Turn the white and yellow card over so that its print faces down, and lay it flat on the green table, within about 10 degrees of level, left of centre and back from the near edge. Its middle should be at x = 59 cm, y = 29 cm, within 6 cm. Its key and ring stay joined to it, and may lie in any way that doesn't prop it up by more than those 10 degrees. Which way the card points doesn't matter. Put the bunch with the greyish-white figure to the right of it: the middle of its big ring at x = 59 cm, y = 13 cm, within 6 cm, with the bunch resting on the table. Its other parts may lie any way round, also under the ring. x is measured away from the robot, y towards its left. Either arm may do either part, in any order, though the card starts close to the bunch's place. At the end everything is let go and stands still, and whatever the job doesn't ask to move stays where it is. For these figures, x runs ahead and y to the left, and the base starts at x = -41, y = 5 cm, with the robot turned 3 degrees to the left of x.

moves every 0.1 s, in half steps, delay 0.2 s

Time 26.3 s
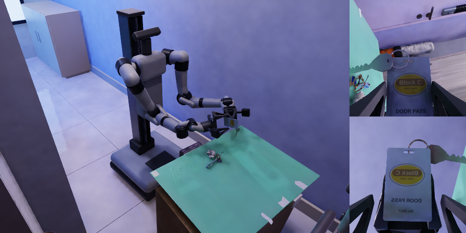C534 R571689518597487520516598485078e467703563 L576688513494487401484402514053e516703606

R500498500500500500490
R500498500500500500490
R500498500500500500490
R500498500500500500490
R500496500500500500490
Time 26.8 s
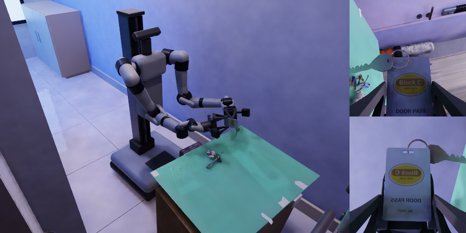C534 R571689518597487520516598485058e467703563 L576688513494487401484402514053e516703606

R500496500500500500490
R500496500500500500495
R500496500500500500495
R500496500500500500495
R500496500500500500505
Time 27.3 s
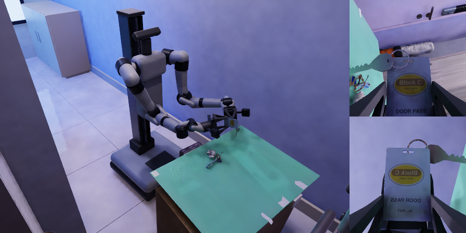C534 R571689518597487520516598485053e467703563 L576688513494487401484402514053e516703606

hold
hold
L500498500500500500526
L500498500500500500526
L500498500500500500517
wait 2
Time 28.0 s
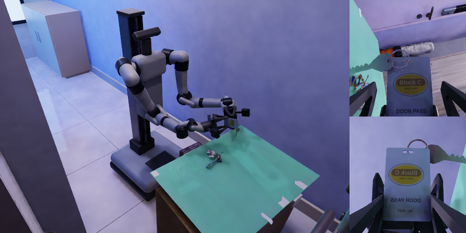C534 R571689518597487520516598485053e467703563 L576688513494487401484402514078e516703606

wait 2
L510498513500496500500
L520498525500492500500
R503502500494500503500 L536500546500488500500
R506504500489498509500 L547494560499484499500
R506500500490498507500 L533494544499488499500
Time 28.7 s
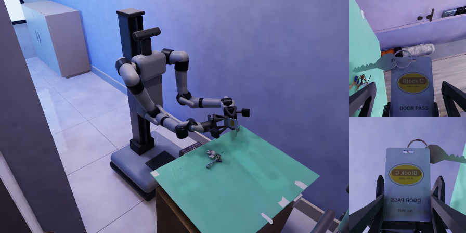C534 R571689518597488520515598484053e467703562 L579689517498487401484402513078e515704607

R510500498483498511500 L530494541500490500500
R514510500473496519500 L539492552500486500500
R510506498480498514500 L534490545499488499500
R511504500480496514500 L529494542499490499500
R514512500476496519500 L537492551497488500500
